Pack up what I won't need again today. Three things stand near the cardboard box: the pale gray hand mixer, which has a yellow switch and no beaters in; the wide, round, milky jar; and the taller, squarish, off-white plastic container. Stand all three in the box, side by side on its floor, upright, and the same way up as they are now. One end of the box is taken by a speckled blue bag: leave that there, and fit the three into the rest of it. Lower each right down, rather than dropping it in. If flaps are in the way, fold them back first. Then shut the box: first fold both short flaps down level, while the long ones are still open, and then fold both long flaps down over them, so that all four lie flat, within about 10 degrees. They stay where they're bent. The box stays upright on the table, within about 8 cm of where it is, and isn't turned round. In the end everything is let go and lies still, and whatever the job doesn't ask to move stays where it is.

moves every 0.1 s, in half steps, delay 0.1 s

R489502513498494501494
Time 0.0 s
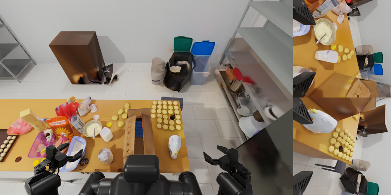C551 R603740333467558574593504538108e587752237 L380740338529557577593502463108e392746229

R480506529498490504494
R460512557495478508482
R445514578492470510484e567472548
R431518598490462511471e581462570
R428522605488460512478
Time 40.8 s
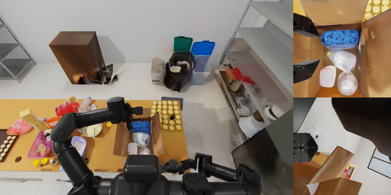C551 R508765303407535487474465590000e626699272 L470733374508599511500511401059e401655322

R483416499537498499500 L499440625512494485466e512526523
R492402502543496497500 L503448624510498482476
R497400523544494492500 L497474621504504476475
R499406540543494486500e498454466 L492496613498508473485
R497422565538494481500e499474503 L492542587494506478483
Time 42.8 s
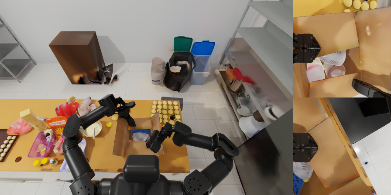C551 R501751340462592495419469550000e609703313 L473751379544585470481476405000e396686332

R513452506 L498488504
R516438507 L494474506
R512444509 L488454512
R508458509 L485440514e499488498
R506478506 L487448513e499490498
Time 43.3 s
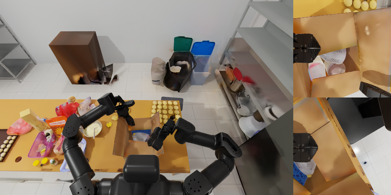C551 R503741340462592495419469550000e609700313 L471746380543585469480476405000e396685332

R503490505 L494460509
R504496502 L496480505
R501496502 L499492503
R501496502
hold
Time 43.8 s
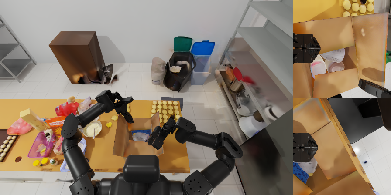C551 R504739341462592495419469550000e610699312 L470740382543585470481476405000e396683332

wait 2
R510486505498502501500
R518474510495506503500
R536448525490514506500
R550428532486518508500
R566412546483526510500
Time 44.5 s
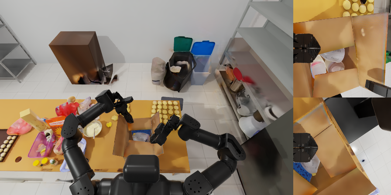C551 R509732343459591491423470556000e612697310 L470739382543585470481476405000e396683331

R575408550478530511500
R581442551476532507500 L488488503502498499500
R582478546476532503500 L475476506506498499500
R576528536473530498500 L449452512513494499500
R570564530472528496500 L429434515518494498500
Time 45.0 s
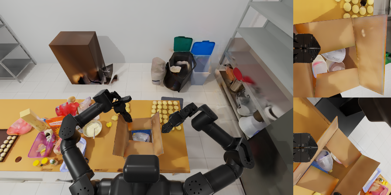C551 R526717353451586486440479577000e616693303 L468737382544585472481478404000e394683330

R528588511479518496500 L409420520526490496500
R490594499487510498500 L398418520530490496500
R449564486493500500500 L397452519516488500500
R429532483494498501500 L402488513500486504500
R412494486496496505500 L431544510493484507500
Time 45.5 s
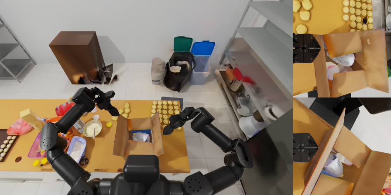C551 R528734356450584480452492587000e616697303 L443721387547588491490495401000e380679318

R408474488495494508500 L459578506491486505500
R403482491496492509500 L513584499494494501500
R403498494496494509500 L551568495
R409526493494494509500 L580520493501508497500
R414546489492494510500e453552538 L589484497502512496500
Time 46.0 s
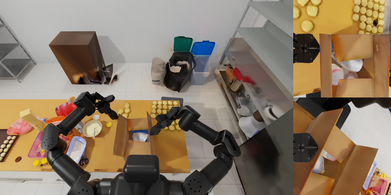C551 R505732354445580475449491585000e607700315 L443735387546588491497491400000e379683318

R433568490490494511500e462564523 L595482503506512494500
R444576490491494512500 L595498503506512494500e534520536
R465566493494498509500 L591528499505512492500e533536534
R480554491493498504500 L589546497504512491500
R492530495 L569566498503514493500
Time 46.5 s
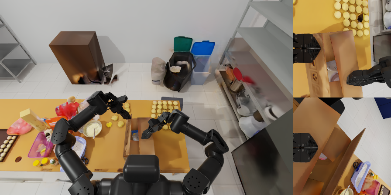C551 R491746353440573469446491584000e600711320 L467736388549586490486496401000e387686326

R496514498 L557576498505514492500
R505490504 L531568500503508493500
R511474507 L514554496501508495500e503542505
R524450513 L504528502e501528502
R535436516e511486495 L502510499
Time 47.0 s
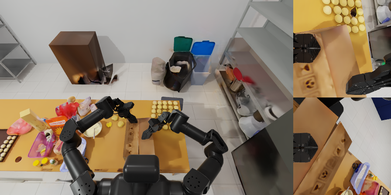C551 R491746353440573467445492583000e599712320 L477750387553584488477501403000e391694329

R534448514501502502514e510490494 L495484503
R525468510501502502510 L488470503
R530478503500500500530 L475446508
R534472502500500500524 L466432509
R543468504500502500540 L469446510502498499514
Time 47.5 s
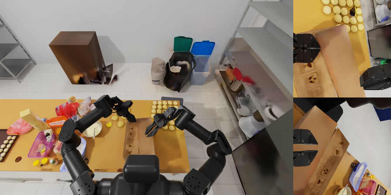C551 R500734354440572467445492583020e603708318 L474744387553584487476500403000e390693329

R547468504503502501530 L474466507502498499510
R546472502503500501538 L470474504500498500530
R540476501500500500525 L464470503501498502524
R527482502500500500523 L456468506501500502540e485502488
R520486502500502500513 L451468504502500499530e483504487
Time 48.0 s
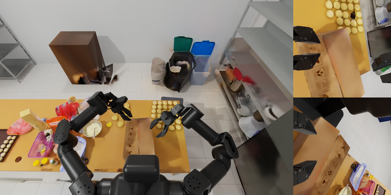C551 R510728355439572467445492583069e607705314 L466734388553584487476500403030e387689326

R510494501500500500508e509484492 L456472506501498497538
R503498501e507482496 L460476503500498500526
L472482503500500500524
L477486505502500499514
L488494503500498500508
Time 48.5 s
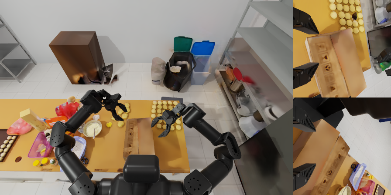C551 R512726355439572467445492583080e609702313 L457729388553584487476500403072e384689324

L494498501
hold
hold
hold
hold
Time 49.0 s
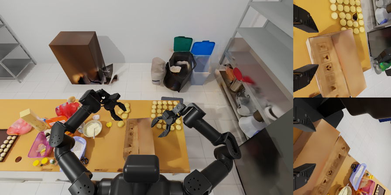C551 R512726355439572467445492583080e609702313 L456728389553584488477500403080e384689323

hold
hold
hold
hold
hold
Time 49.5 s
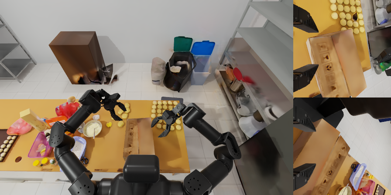C551 R512726355439572467445492583080e609702313 L456728389553584488477500403080e384689323

hold
hold
hold
hold
hold
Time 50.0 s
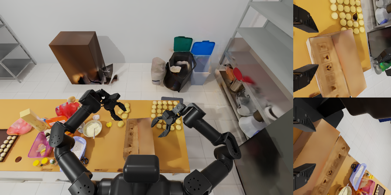C551 R512726355439572467445492583080e609702313 L456728389553584488477500403080e384689323

done
